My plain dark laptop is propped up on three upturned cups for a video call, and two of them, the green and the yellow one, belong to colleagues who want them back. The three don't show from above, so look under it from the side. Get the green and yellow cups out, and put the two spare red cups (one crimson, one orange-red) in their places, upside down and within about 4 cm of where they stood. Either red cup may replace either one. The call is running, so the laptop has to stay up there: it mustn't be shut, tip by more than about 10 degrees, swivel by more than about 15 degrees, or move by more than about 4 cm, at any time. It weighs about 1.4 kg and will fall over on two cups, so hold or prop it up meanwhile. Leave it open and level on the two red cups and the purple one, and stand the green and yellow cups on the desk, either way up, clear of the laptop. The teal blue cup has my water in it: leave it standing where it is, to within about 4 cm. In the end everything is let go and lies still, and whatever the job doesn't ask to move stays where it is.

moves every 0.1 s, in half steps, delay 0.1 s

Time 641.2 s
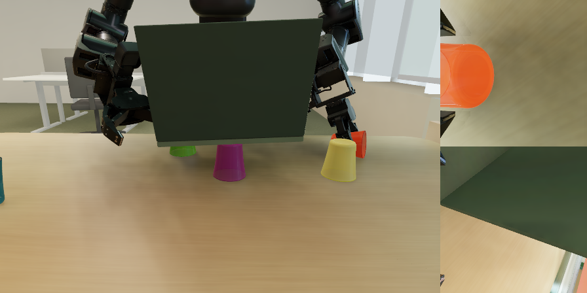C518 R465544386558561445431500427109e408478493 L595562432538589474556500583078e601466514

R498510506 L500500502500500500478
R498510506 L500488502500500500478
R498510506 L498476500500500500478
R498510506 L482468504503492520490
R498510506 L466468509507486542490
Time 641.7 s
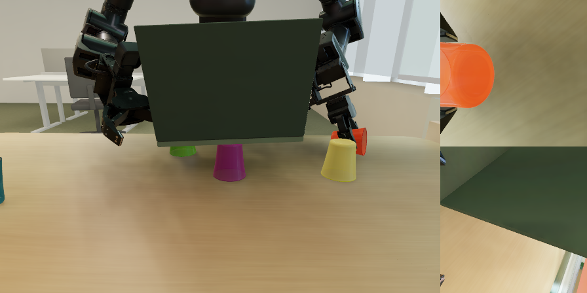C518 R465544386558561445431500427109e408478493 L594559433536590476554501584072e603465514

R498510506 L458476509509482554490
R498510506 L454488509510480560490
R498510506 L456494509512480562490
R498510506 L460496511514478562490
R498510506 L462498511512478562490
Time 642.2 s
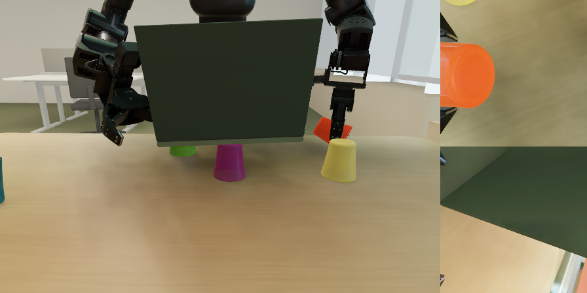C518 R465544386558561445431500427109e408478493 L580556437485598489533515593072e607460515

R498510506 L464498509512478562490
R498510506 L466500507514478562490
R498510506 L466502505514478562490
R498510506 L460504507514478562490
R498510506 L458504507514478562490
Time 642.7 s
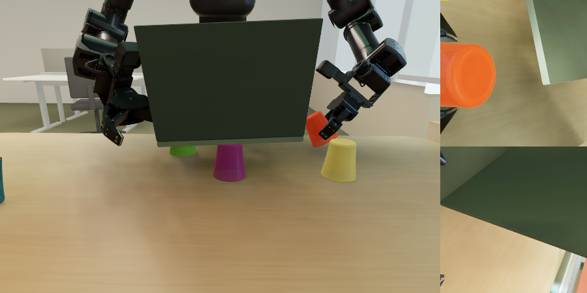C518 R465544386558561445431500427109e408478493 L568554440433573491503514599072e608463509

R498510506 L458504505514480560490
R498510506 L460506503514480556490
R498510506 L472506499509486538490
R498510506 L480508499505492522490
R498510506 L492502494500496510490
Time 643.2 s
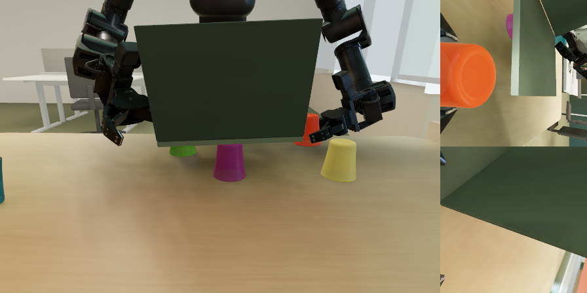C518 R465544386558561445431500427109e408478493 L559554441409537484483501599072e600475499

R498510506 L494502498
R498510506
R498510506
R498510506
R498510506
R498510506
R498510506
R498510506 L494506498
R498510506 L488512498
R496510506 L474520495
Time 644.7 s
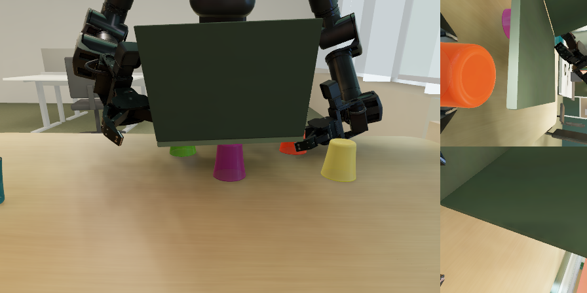C518 R465544386558561445431500427109e408478493 L547559438408535483482500598072e592481495

R498510506 L438500494
R498510506 L438500494
R498510506 L456500495
R498510506 L474502499
R498510506 L490504500
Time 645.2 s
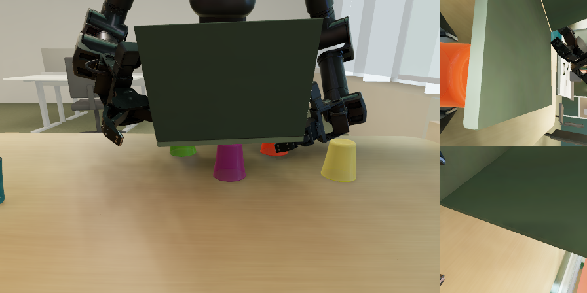C518 R465544386558561445431500427109e408478493 L534559436407534483482500598072e588482497

R498510506 L494504500
R498510506
R498510506
R498510506
R496510506
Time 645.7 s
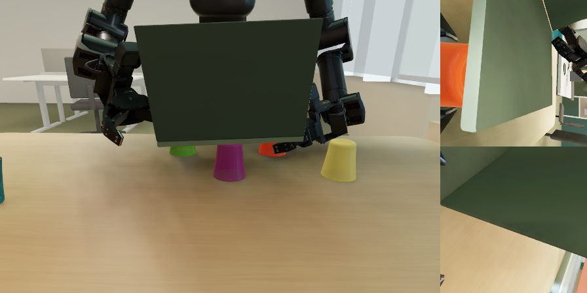C518 R466544386558561445431500427109e408478493 L533560436407534483482499598072e588482497

R498510506
R498510506
R498510506
R498510506
R498510506 L500500502500500500536
R498510506 L500500502500500500536
R498510506 L514500504500500500530
R498508506 L526500505500500500512
R498506506 L552500509
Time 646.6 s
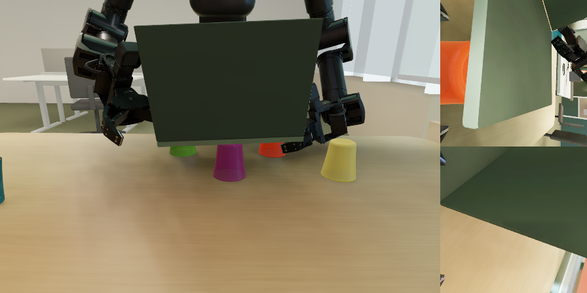C518 R466544386558561445431500427109e408478493 L534560437407534483482499598107e588482497

R498504506 L570496510
R498502506 L582498502500496498500
R498502506 L582496494500494498500
R498502506 L583492462500474498500
R498502504 L584490436500452498500
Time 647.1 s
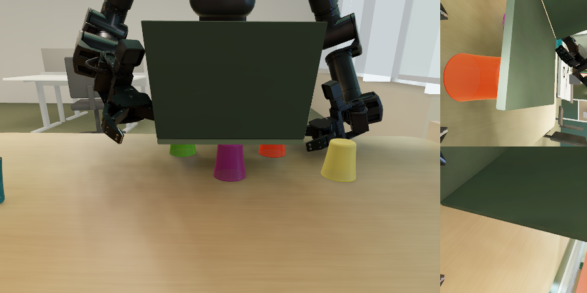C518 R466543386557561445431499427109e408478493 L552559436408534478477500597108e593480495

R500496502 L582488432500450500500
R502492502 L582486434500456500500
R504466502 L580486432498450500500
R500442502 L578486436498444500500
R479436537494486492500 L578486442500442500500
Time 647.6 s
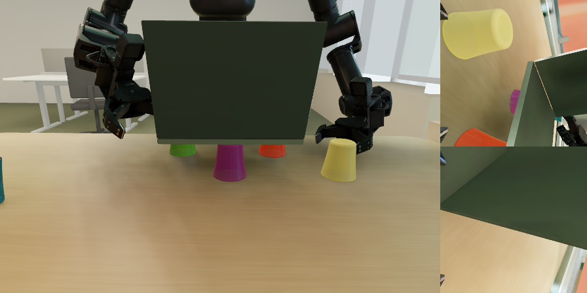C518 R466539387557562446431500427109e406477495 L573556418428534440436500577108e594478500

R458446575492472486500 L584482438500442500500
R441492608494468486500 L584482438500444500500
R443520618494466484500 L584482438498442500500
R447554623496466486500 L582480438498444500500
R457562615494468486500 L580482438498446502500
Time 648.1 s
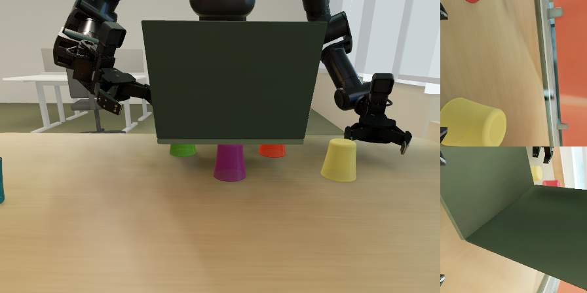C518 R459530405576549458451501413109e396466504 L593554403465535413407501537108e590478507

R477576611496472486500 L584480434498446502500
R495584604498476488500 L584478430498444500500
R512582588498480490500 L578476432496446500500
R520580575498484490500 L570476438496450500500e491518462
R517556550498488492500 L551482455498466500500e505508470
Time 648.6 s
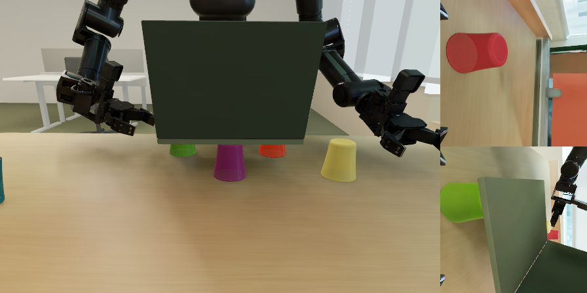C518 R455550435591537479478500402109e403472502 L617551386517535408402500481108e582482503

R511536528500494496500 L527486467498482500500
R504514506 L512494484498492502500
R504506502 L502496494
hold
hold
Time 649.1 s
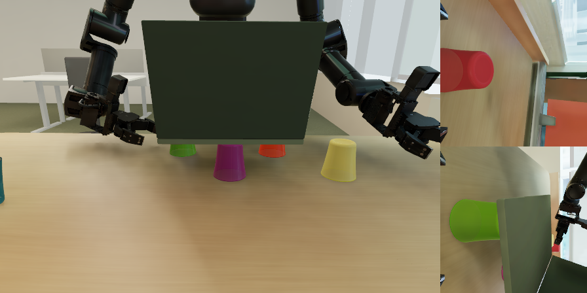C518 R457557441592535483482500402109e408478497 L622549381529534410405500469108e582484498

hold
L508508490
L513518478
L523532455
L528544439500500498500
L526540439
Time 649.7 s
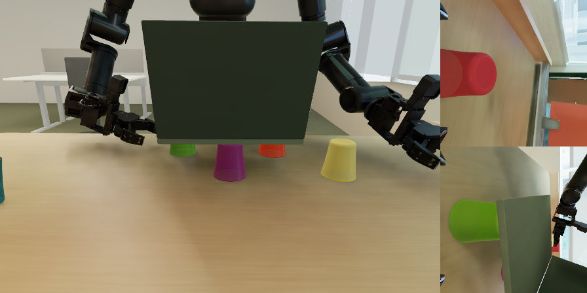C518 R457557441592534483482500402109e409478497 L626554376529534411405499469108e583485490

L519530445e509498406
L513518462e510496434
L505512474
L502506488
L500500494
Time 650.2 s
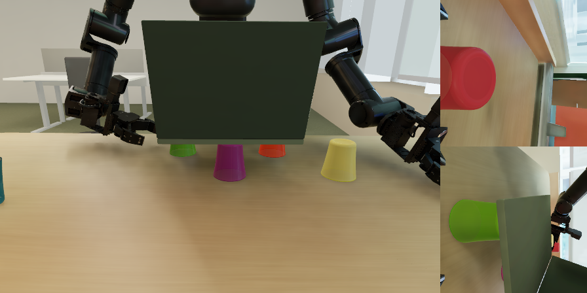C518 R457557441592534483482500402109e409478497 L630560366529534411405500469108e584486471

hold
hold
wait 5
L500500500500500500460
L500500500500500500460
L500498500500500500460
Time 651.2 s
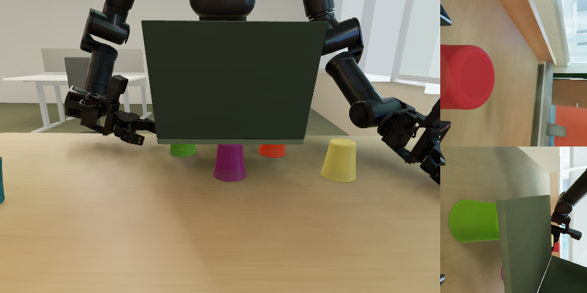C518 R457557441592534483482500402109e409478497 L630560366529534411405500469090e584486471

L500498500500500500469
L500486500500500500478
L500476502502498500478
L481466535500504500478
L458466567498510500490
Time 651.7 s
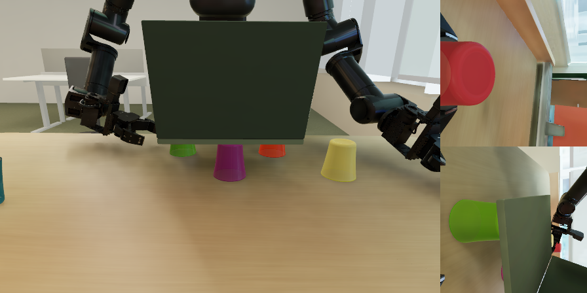C518 R457557441592534483482500402109e409478497 L628557366529534410405500469072e585485477

L439486604502512500490
L429498616502514500490e505474618
L425504620502514500490e503468606
L421506620502514500490
L419504616502514500490
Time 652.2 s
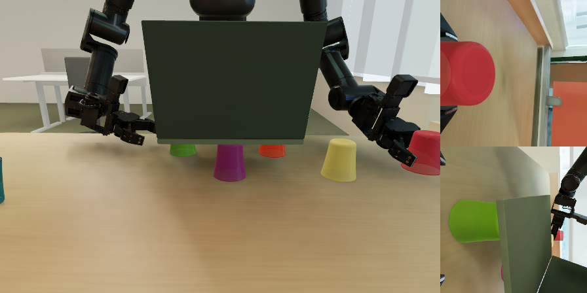C518 R457557441592534483482500402109e409478497 L612553390518533408402500481072e585481504

L417506616502514502490
L417504612502518502490
L413504612502522500490
L413504610502526500490e507462548
L411506610502528502490e513464538
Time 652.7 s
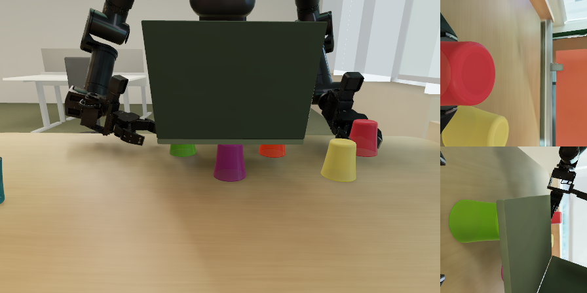C518 R457557441592534483482500402109e409478497 L591553418502533406400501498072e582472522

L411506610504528500490
L409506609504526500490
L407504605502526502490
L403506601502528502490
L396506589502530502490
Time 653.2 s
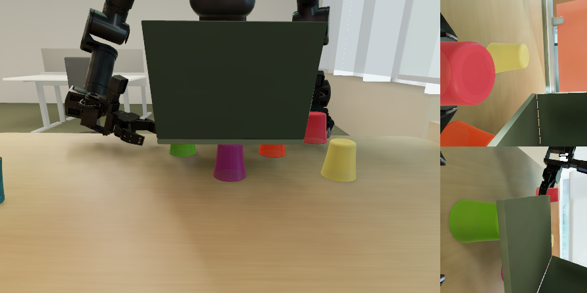C518 R457557441592534483482500402109e409478497 L566553444478533408403501523072e581466529

L392504581502530500490e500494506
L384502565502530500490e500496504
L375502555502530502490
L373500531500528502490
L368498514500528502490
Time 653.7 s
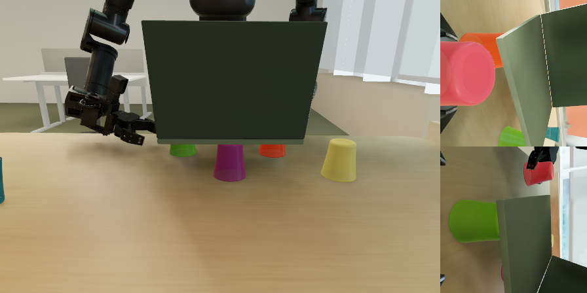C518 R457557441592534483482500402109e409478497 L536554462453535419414500550072e579465531

L368494494498528500490e496514488
L366494486498530500490e499520480
L373492481498530502490
L382492483498526504490
L416492484498516502490
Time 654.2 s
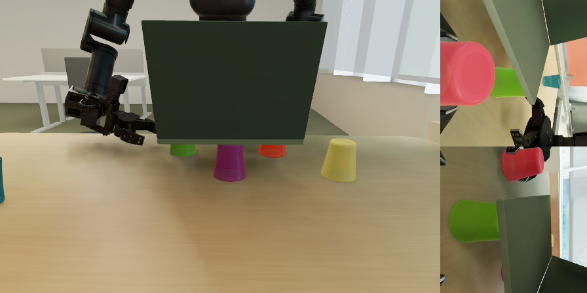C518 R457557441592534483482500402109e409478497 L503555462433535435430500572072e575469528

L448494487500510500490e505516480
L478498493e516510484
L492496496
L498498496
L500498496
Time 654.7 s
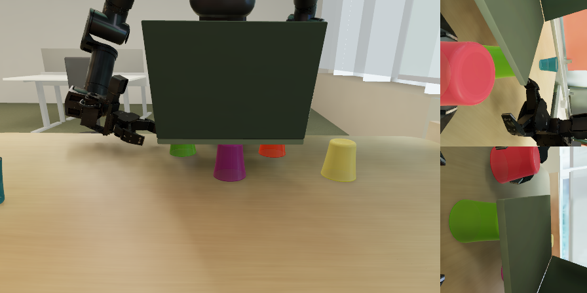C518 R457557441592534483482500402109e409478497 L493554461428535440436500576072e574472525

L502498496
L502498496
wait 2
L500506500
L500512500
L500522500
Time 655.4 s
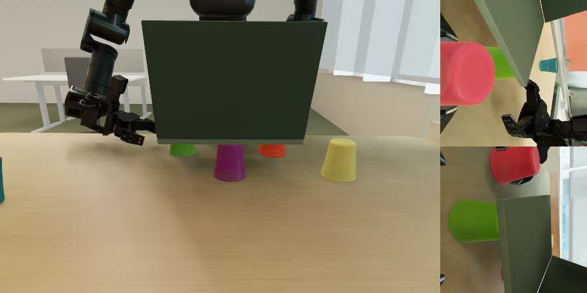C518 R457557441592534483482500402109e409478497 L493555460429535439435500576072e574472525

L500528500e503524466
L500522500e507522468
L496514502
L496506500
hold
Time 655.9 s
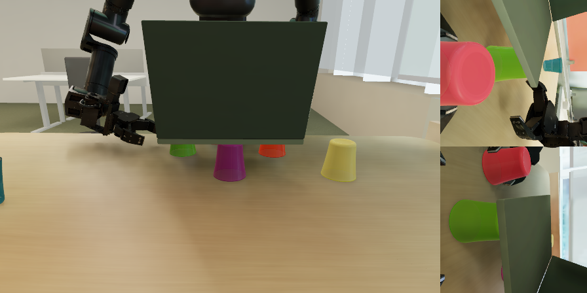C518 R457557441592534483482500402109e409478497 L493560461429535439435500576072e575476520

hold
hold
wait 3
L500500500498500502537
L500500500498500502537
L510490508500500500530
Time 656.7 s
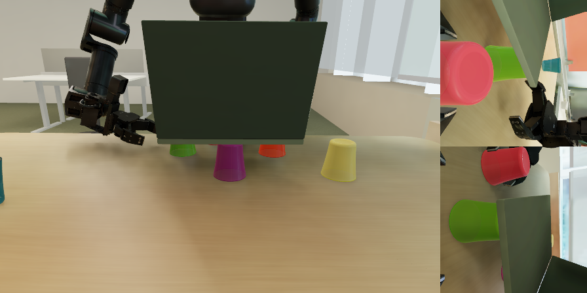C518 R457557441592534483482500402109e409478497 L493560460428534439435500576086e575476520

L518478518500500500511
L539458535e555462527
L553440543e569446534
L563422522502500498500
L568410494504496498500
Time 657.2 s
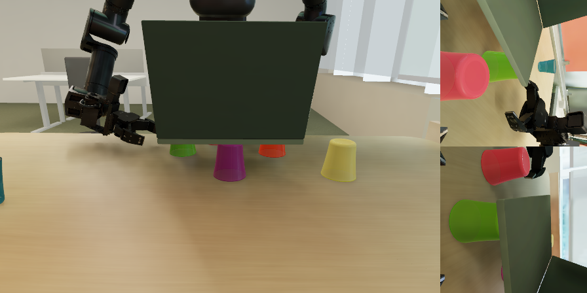C518 R457557441592534483482500402109e409478497 L500552465428534439435500576108e584470524

L573406462504496496500
L573412448506496494500
L572426424504496494500
L570442412506496494500
L569458400506496492500
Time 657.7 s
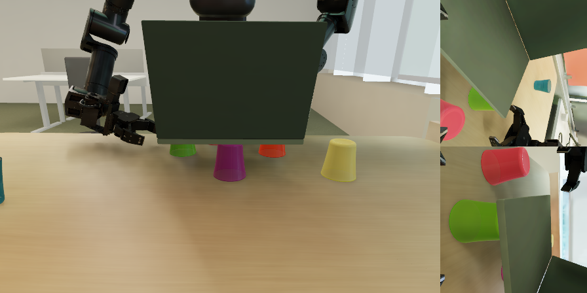C518 R457557441592534483482500402109e409478497 L520531453434542438431498573108e604450527

L565468394506496490500
L563480388506496490500
L559486382504496492500
L555500374502494492500e505542456
L551508371502494490500e497556450
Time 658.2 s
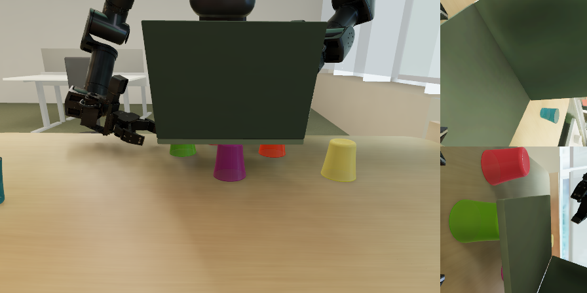C518 R457557441592534483482500402109e409478497 L536527426440553440428497570108e613450517

L545520371502494492500
L538528369502496492500
L533534379502496492500
L529530385502494494500
L520524419
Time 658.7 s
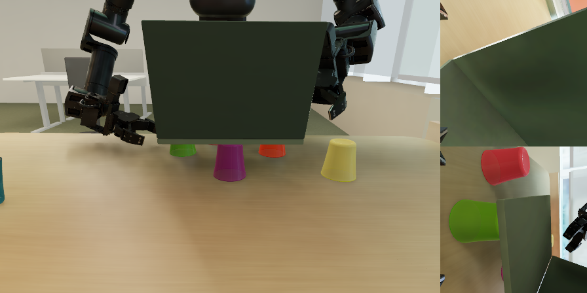C518 R457557441592534483482500402109e409478497 L546534397446560441425499566108e611464502

L512512444500498498500
L505508474
L504500488
hold
hold
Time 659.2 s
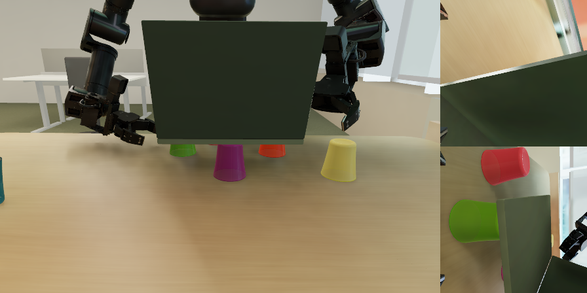C518 R457557441592534483482500402109e409478497 L548537388448561440424500565108e609470494

hold
hold
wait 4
R508502498 L500506498
R518506496 L500512498
R536510491 L498522500
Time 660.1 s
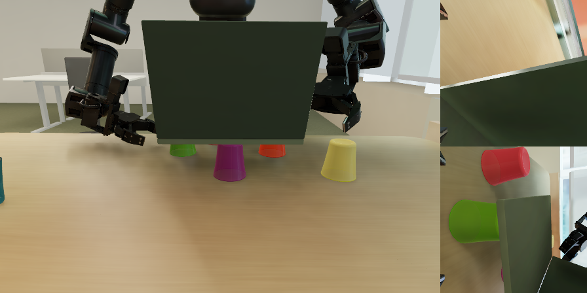C518 R458557441592535483482500402109e409478497 L548537387448561440424500565108e608470494

R548514487 L498530500
R552510487 L500530502
R550508487 L502524502
R548504489 L504518502
R546502489 L504514504
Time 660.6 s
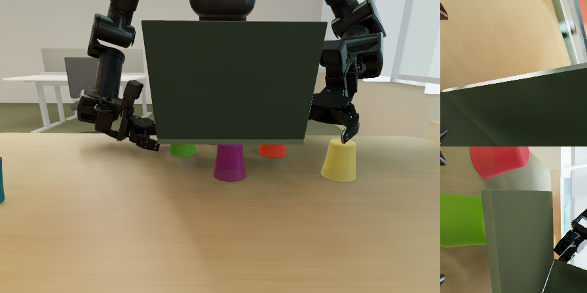C518 R470560438592535483482500402109e414481496 L548543387448561440424499565108e606472493

R542500491 L504514504
R540500493 L504518506
R528500495 L504518506
R518498498 L504516506
R508500498 L504514506
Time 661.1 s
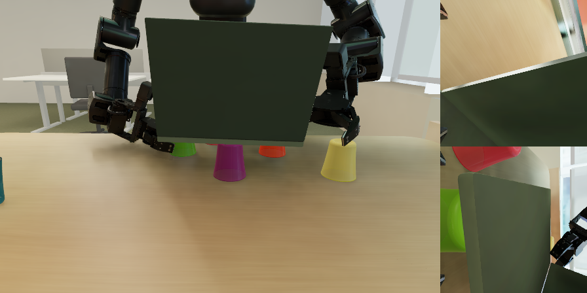C518 R478560436592534483482500402109e417482496 L548544387447560440424499565108e606472493

R504500500 L504512506
L504512506
L504512506
L504512508
L504512508
L504512506
L504512506
R500500500498498500460 L504512508
R500500500498498500460 L504512508
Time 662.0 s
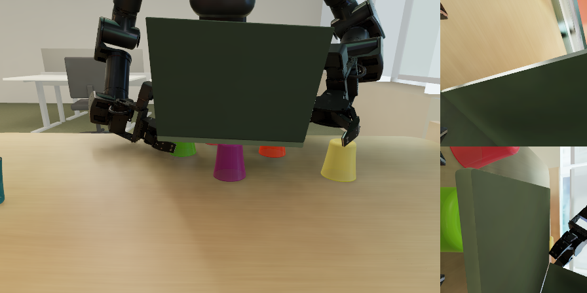C518 R479560436592534483482500402105e417482497 L548544387447560440424499566108e606472493

R500498498500500500460 L504512506
R500498500500500500468 L504512506
R494496500500500500478 L504512508
R488496502500500500478 L504512508
R468496505500500500478 L504512506
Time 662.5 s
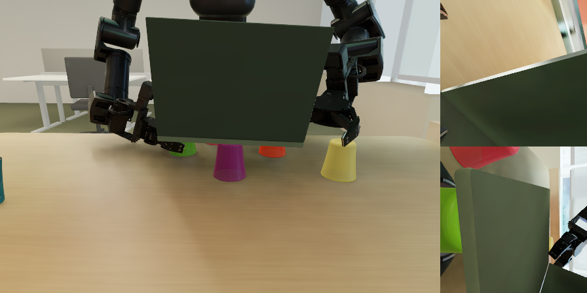C518 R479560436593534484482500402072e417482496 L548544387447560440424499566108e606472493

R452494507 L504512506
R426498510 L504512508
R412500514 L504512508
R400492497500520502490 L504512506
R397478477500542502490 L504512508
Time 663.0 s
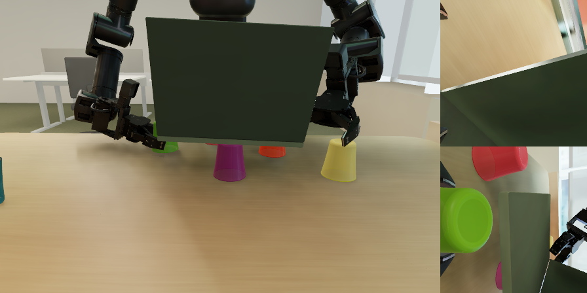C518 R463558438592534481480500402072e412480497 L548544387447560440424499566108e606472493

R407476479500552500490 L504512508
R417482478502556500490 L504512506
R443492480502542500490 L504512506
R468498487500526500490 L504512508
R486500490500512500490 L504512508
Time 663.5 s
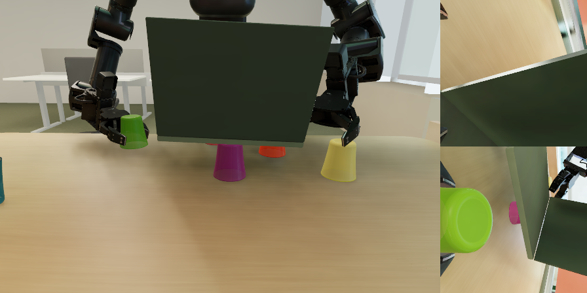C518 R444554431577534446443500418072e409474508 L548544387447560440424499566108e606472493

R496500498 L504512508
L504512508
L504512506
L504512506
L504512508
L504512508
L504512508
R500506500 L504512508
R500512500 L504512506
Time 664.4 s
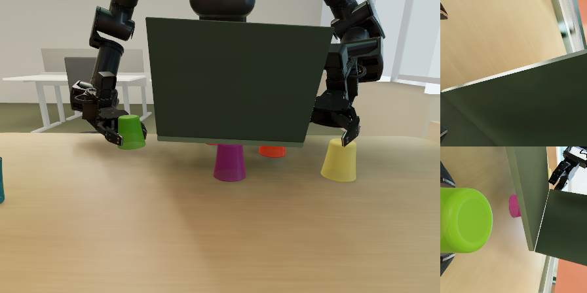C518 R442555431575534443440500420072e410474508 L548544387447560440424499566108e606472493

R500520498 L504512508
R502526498 L504512508
R504522496 L504512506
R504514496 L504512508
R504506498 L504512508
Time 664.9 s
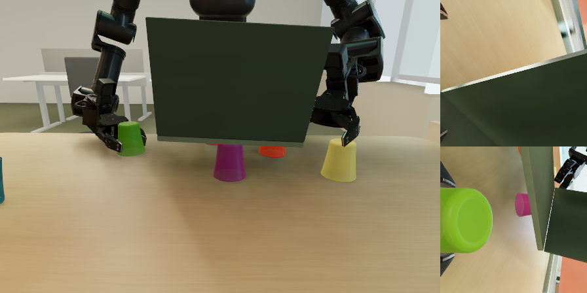C518 R442559430575534443439500420072e413477504 L548544387447560440424499566108e606472493

R504502500 L504512506
R504500500 L504512508
R504500500 L504512508
L504512508
L504512508
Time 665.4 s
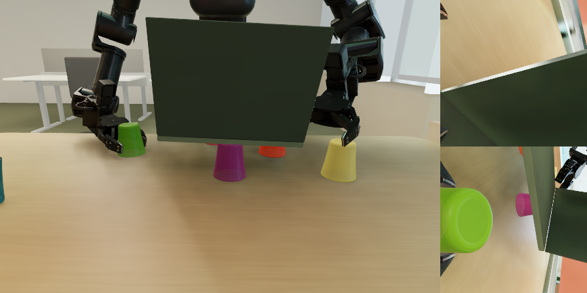C518 R442560430575534443440500420072e413478503 L548544387447560440424499566108e606472493

L504512506
L504512506
R500500500500502500537 L504512508
R500500500500502500537 L504512508
R490488508500500500530 L504512508
R480478515500500500512 L504512508
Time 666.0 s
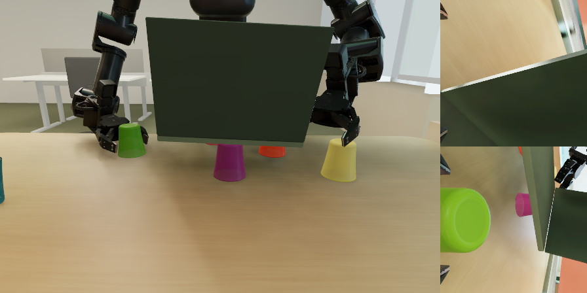C518 R443559430575534443440500420101e413477504 L548544387447560440424499566108e606472493

R459460533 L504512508
R449444547 L504512508
R478456579502498502500 L504512508
R513472604502496502500 L504512508
R555490607502494500500 L504512508
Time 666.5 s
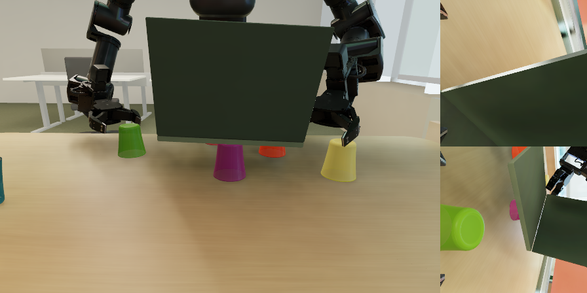C518 R437549442575534444440499420108e407468515 L548544387447560440424499566108e606472493

R579498592502494500500 L504512508
R602500565500494500500 L504512508
R613498549500492500500 L504512508
R619498537502494498500 L504512506
R619498535502494498500 L504512508
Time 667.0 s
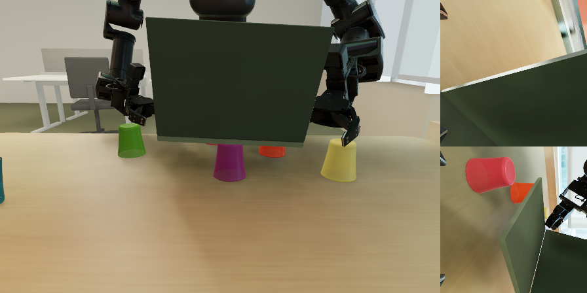C518 R460549461579535449446499416108e415464527 L548544387447560440424499566108e606472493

R611498539500494498500 L504512508
R601498539500496498500 L504512508
R569498530 L504512508
R545498521500498500500e498494504 L504512508
R516500510e484496498 L504512508
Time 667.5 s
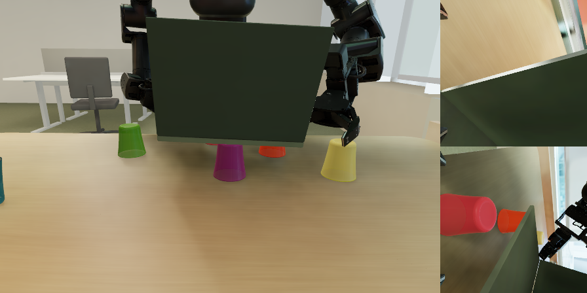C518 R484549469581534453450500413108e425464532 L548544387447560440424499566108e606472493

R506498506 L504512508
L504512508
L504512508
L504512508
L504512508
L504512508
L504512508
R512510494 L504512508
R524518485 L504512508
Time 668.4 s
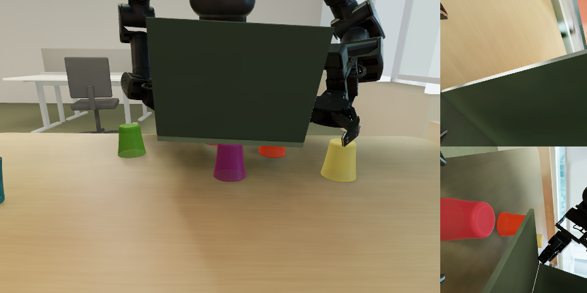C518 R486549470582534454451499413108e424464531 L548544387447560440425499566108e606472493

R547534469 L504512508
R563546458e521550453 L504512508
R561540458e513546452 L504512508
R551532469 L504512508
R533524479 L504512508
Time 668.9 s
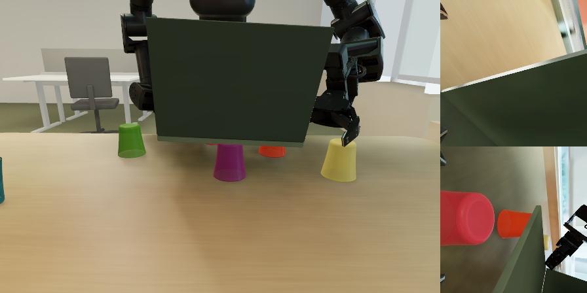C518 R497558463581535453451499413108e428472524 L548544387447560440425499566108e606472493

R524514485 L504512508
R510506492e488508484 L504512508
R504502496e484504488 L504512508
L504512508
L504512506
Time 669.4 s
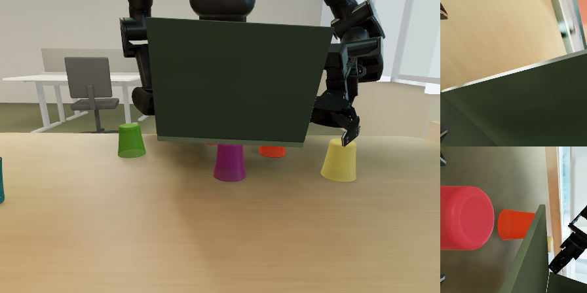C518 R501560461582535454451499413108e428475520 L548544387447560440425499566108e606472493

L504512508
L504512508
L504512508
L504512508
L504512508
R500500500502500498460 L504512508
R500498500502500498460 L504512508
R502498500500500500460 L504512508
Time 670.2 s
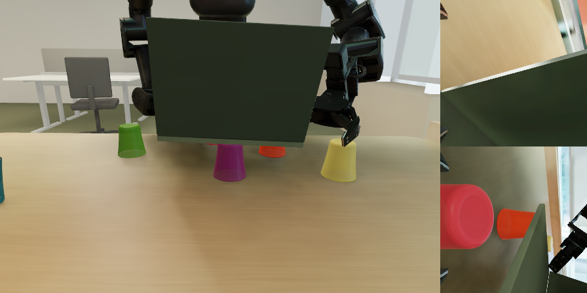C518 R501561460582534454451500413090e428475520 L548544387447560440425499566108e606472493

R502498500500500500469 L504512508
R500488502500500500478e474492501 L504512508
R498476502500500500478e466484507 L504512508
R466468503502512500478 L504512508
R432466500502526498490 L504512508
